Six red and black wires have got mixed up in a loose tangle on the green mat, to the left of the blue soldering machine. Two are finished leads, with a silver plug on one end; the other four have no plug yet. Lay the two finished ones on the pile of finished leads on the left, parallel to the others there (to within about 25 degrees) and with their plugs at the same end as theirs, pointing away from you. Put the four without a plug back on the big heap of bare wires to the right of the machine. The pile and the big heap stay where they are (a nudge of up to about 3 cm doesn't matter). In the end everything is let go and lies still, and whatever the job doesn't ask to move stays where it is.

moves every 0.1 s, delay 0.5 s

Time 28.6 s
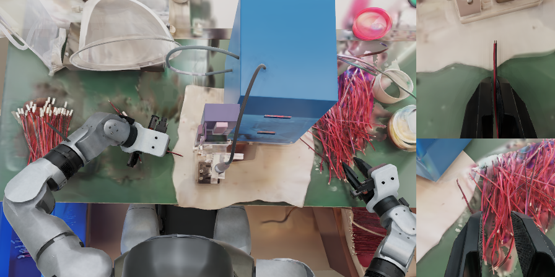C582 R589697263468556577592500538024e573657196 L489714267563575480471499404002e434657244

L503491508504500498499
L503491508504500498499
L503492509504500498499
L503493506503500498499
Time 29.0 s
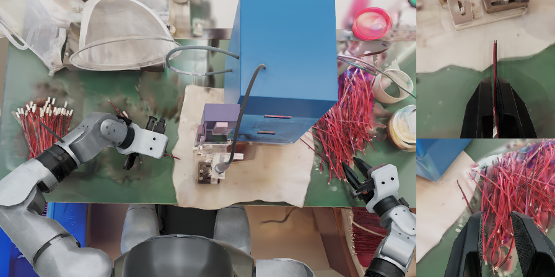C582 R589697263468556577592500538024e573657196 L488709265562576478471496404002e432654244

L502496504
L501498502
hold
hold
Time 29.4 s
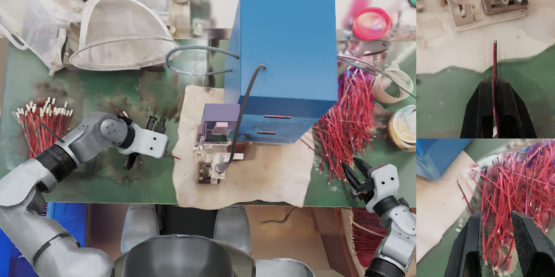C582 R589697263468556577592500538024e573657196 L488708266562576479471497404002e431654244

hold
R489500494500495500500 L501498488499498497499
R477500489500490500500 L501496475498496495499
R458500481500482500500 L503493452497493491499
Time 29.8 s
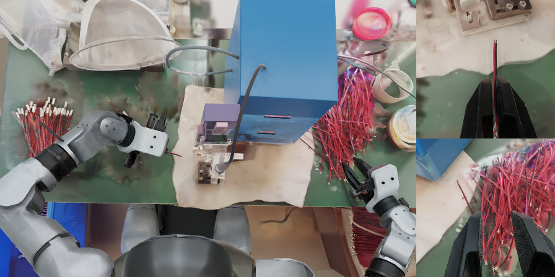C582 R589697263468556577592500538024e573657195 L489707267563575480471499404002e431653244

R444499476500476499500 L507490437496492487499
R434500472499472499500 L525489438496493486499
R430500472499470498500 L545487448498495485499
R427500474499470498500 L549491466498498489499e508526496
R427500475499470498500 L539498479498499494499e513529502
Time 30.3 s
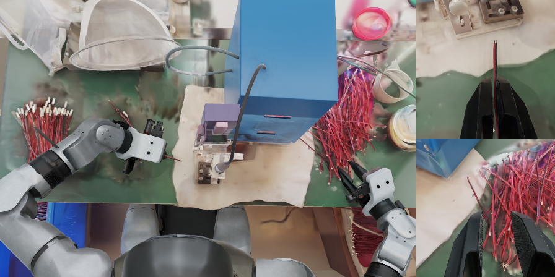C582 R584697260463556575590501544024e572656193 L488706262566573483475500403002e428653241

R426500478499471498500 L522501492
R426501479499471498500 L507503496
R426502480498471497500e504508510 L499504496
R427502480498472497500e506514519 L500502495
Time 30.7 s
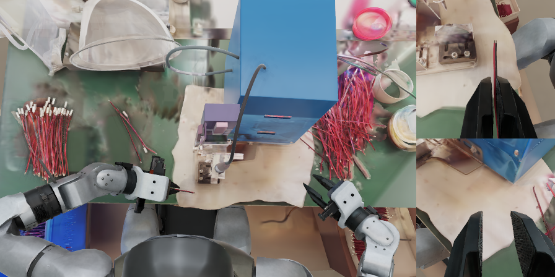C582 R562696252442556559572501569024e570653186 L498701244579560487484500401002e424653232

R440503483498477497500 L500502494
R453504483497482498500 L500502494
R473504488497490499500 L500502494
R487503491497495499500 L500502495
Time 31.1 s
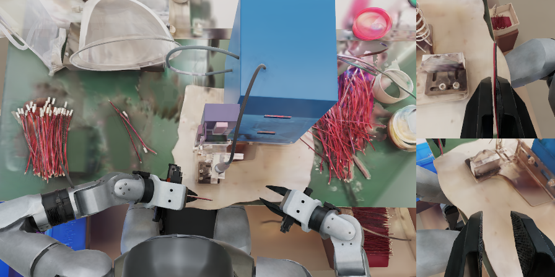C582 R537695245427557536544499590024e570652186 L506701242582557488485500401002e426659232

R495502494 L500501497
R497502496
R497501497
R498501497
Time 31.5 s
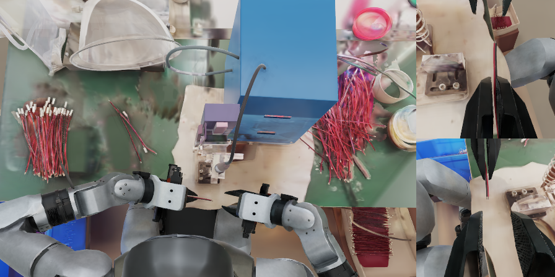C582 R518695242421560517520499598024e572656192 L506701242581557488485501401002e426659232

R498501498
hold
hold
hold
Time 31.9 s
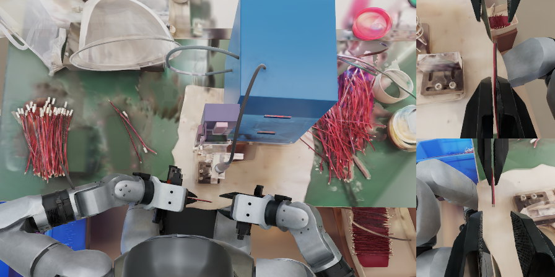C582 R516695240421560514518501598024e572657193 L506701241581557487485500401002e426659232

hold
R491507502
R482514504
R478518503
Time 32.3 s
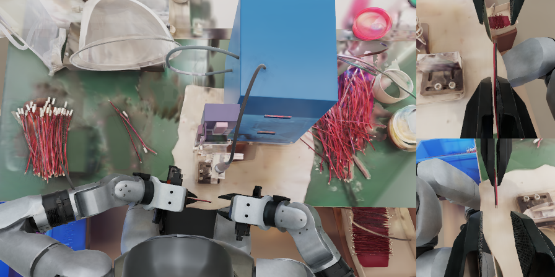C582 R516696240421561513517501599024e572657194 L506701241581557487485500401002e426659232

R479521500
R488515498498501499477
R495508498498500499477
R500503498499500500489
R500502499
